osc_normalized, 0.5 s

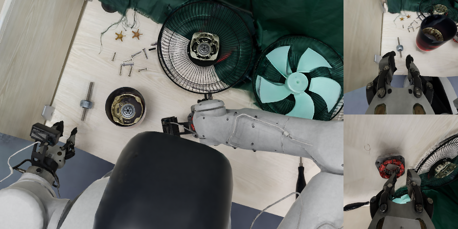R 343 -45 65, 20 11 -97, 87 45 23, 26. L 191 306 128, 88 -7 -47, -8 -100 0, 26. Camera 135 -12 1321, 15 4 -99, 27 -96 0

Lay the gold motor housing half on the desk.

[-0.017, 0.090, 0.531, -0.002, 0.120, -0.552, 0.56, 0.000, 0.000, 0.000, 0.000, 0.000, 0.000, 0.56]
